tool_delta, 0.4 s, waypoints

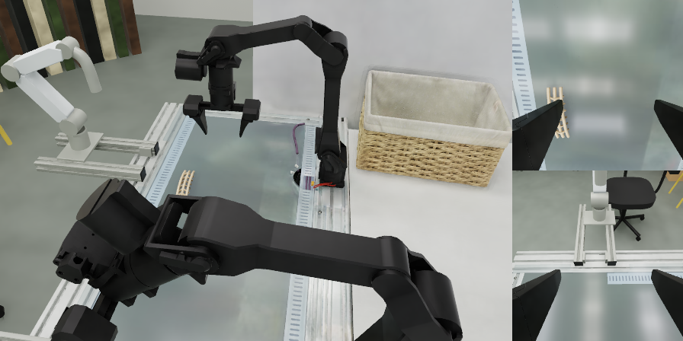R -228 499 331, -76 64 11, 15 0 99, 86. L -80 647 920, -1 100 1, 99 1 -11, 86. Camera 774, 0 65 76, 100 -1 0

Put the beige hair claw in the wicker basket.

R500500500500500500500 L422404571497499496501
